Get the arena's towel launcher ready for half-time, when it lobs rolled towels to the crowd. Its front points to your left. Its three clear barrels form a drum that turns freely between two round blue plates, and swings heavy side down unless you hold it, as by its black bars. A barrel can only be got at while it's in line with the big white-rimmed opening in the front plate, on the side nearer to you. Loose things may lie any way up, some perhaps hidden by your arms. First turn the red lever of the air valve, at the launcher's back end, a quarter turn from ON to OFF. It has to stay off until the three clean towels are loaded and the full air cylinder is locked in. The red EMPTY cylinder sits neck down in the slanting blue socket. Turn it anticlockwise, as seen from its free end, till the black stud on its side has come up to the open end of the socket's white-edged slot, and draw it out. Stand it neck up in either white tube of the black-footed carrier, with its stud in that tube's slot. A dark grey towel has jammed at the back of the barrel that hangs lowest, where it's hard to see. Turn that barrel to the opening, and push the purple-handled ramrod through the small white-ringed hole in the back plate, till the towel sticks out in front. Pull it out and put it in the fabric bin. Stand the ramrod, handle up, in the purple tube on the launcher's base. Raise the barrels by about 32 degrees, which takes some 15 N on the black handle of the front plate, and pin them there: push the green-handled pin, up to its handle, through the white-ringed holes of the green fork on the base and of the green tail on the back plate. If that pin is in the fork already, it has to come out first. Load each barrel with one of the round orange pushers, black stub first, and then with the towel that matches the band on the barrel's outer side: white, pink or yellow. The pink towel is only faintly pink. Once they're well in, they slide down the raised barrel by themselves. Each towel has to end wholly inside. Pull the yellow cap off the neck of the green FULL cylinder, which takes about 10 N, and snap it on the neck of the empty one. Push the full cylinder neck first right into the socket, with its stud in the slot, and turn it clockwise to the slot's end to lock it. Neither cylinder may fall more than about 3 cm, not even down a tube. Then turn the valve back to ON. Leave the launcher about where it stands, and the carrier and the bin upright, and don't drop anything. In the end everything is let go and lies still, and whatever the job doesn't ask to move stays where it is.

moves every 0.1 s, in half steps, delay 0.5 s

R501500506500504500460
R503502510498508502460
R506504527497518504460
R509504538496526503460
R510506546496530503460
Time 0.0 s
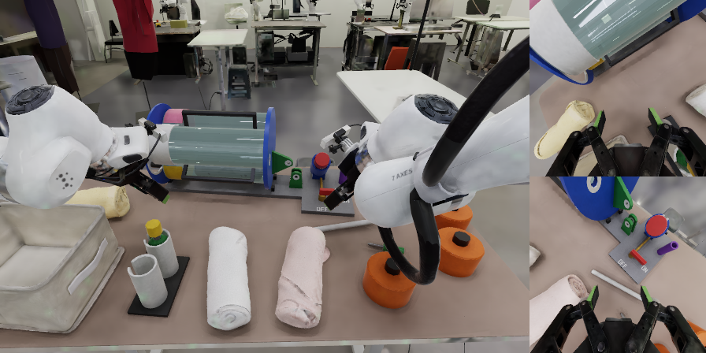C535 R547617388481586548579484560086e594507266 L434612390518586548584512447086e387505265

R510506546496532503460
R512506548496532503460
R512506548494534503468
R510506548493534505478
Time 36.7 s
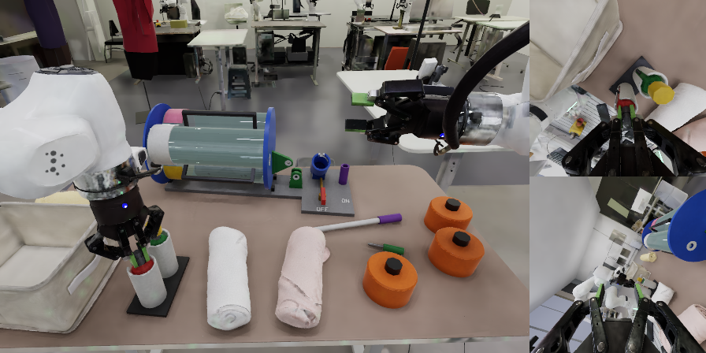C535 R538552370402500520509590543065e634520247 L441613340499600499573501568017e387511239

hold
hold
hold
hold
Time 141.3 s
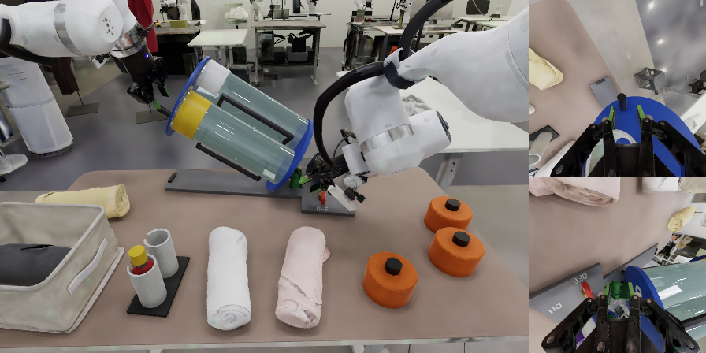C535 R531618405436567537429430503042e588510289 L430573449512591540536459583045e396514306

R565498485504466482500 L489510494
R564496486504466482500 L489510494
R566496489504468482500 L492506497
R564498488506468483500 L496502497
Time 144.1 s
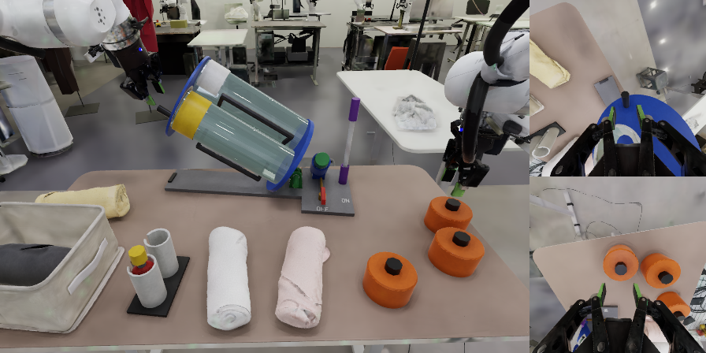C535 R617613390495600498489497401060e598508280 L429571447512592538537460584045e395513304

R506502497
hold
hold
hold
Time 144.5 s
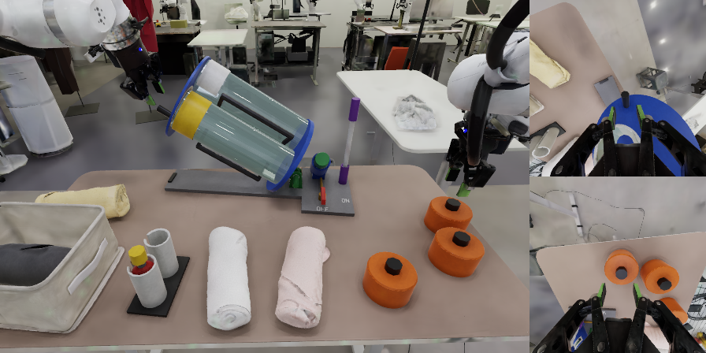C535 R620613390498600499494499400060e598508279 L429571447512592538537460584045e395513304

hold
R501508496
R503516494
R505530495
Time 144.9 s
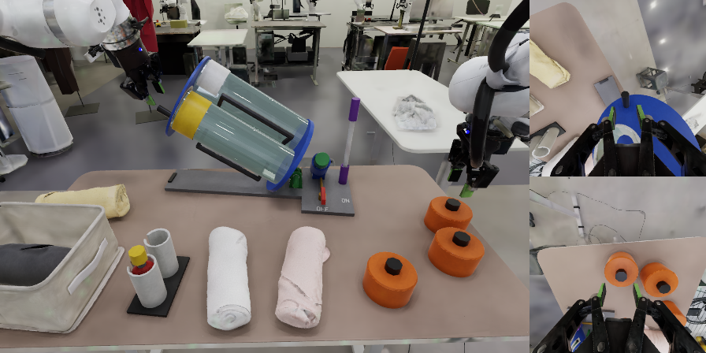C535 R621613390499600500496500400060e598508279 L429571447512592538537460584045e395513304

R504534497500498500500
R504532499
R502524500
R502518500
R500518502
R500516502
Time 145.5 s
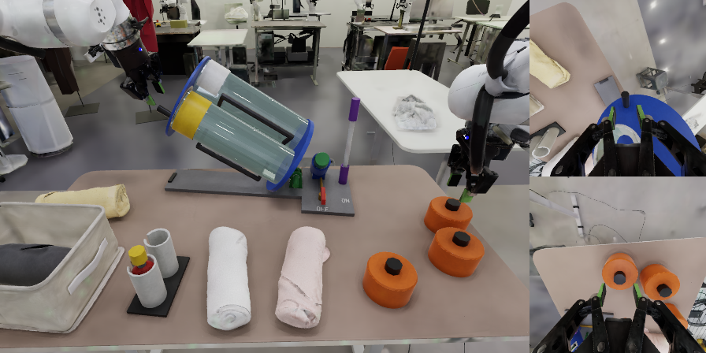C535 R622617388499600500496500400060e598508279 L429571447512592538537460584045e395513304

R500516502
R500514500
R500516500
R500510502500500500460
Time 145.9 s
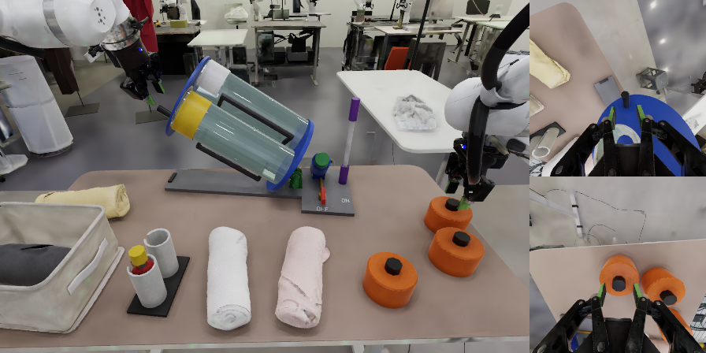C535 R622622388499600500497500400060e599508281 L429571447512592538537460584045e395513304

R500504502500500500460
R500500502500500500460
R500500500500500500460
R500500500500500500464
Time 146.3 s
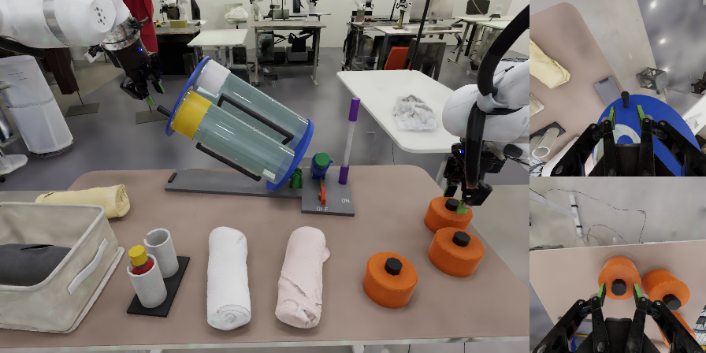C535 R622625388500600500497500400060e599509282 L429571447512592538537460584045e395513304

R500500500500500500469
R500500500500500500469
R500500500500500500469
hold
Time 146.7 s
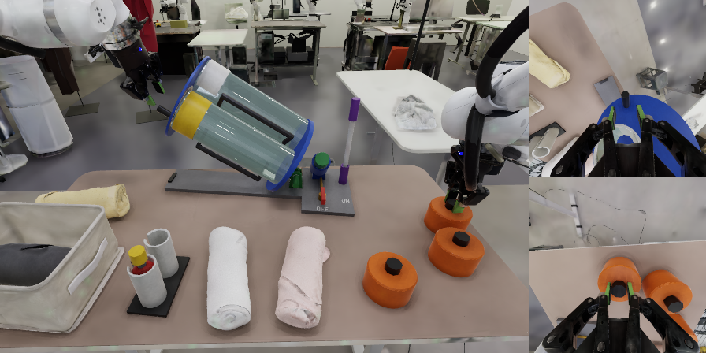C535 R622626388500600500497500400033e599509283 L429571447512592538537460584045e395513304

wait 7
R500490500 L507492491498502500489
R500482500 L513484482494506497489
R500456500 L526464457488514496492
R500436498 L534448442485522494500
R494414497500500502490 L544436429483524494500
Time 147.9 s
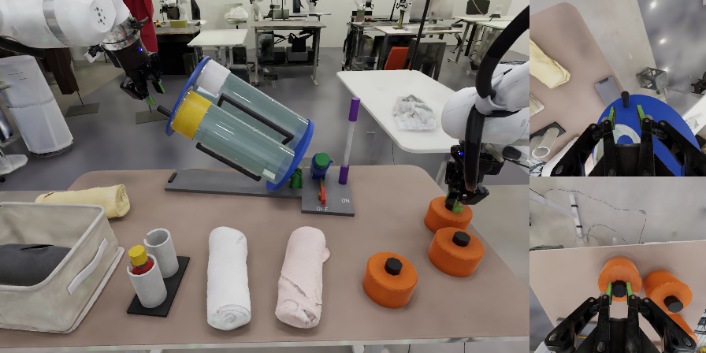C535 R622626388500600500497500400031e599509283 L429571447512592538537460584045e395513304

R487406494499500504490 L544434427481526493500
R459416488504500515490 L546438428483526492500
R435430485505500525490 L546440430483526490500
R428456482506500527490 L534464444490520487500
